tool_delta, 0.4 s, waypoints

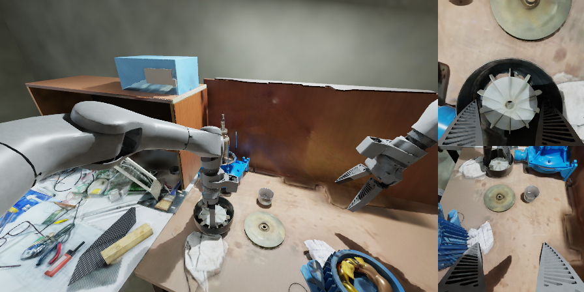R 439 448 450, -40 91 11, 26 0 97, 119. L -23 623 503, 0 100 0, 0 0 -100, 120. Base. Camera 651, 0 50 87, 100 0 0

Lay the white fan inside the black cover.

R500500500500500500501 L500499499500515500499 B500500500
